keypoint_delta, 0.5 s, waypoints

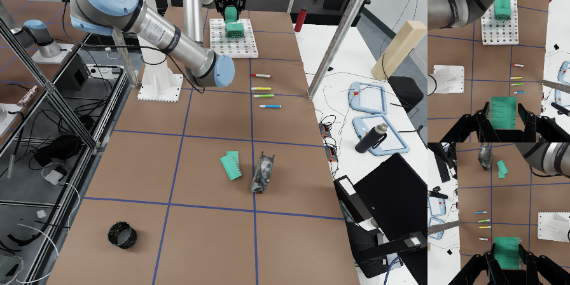R 89 507 1076, 12 99 5, -99 12 8, 60. L 95 504 1164, 11 99 -5, 99 -11 -6, 72. Camera 1004, 1 82 58, 100 -1 0

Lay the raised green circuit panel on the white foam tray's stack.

R500500500467504502534496497 L501501498459505503539496498
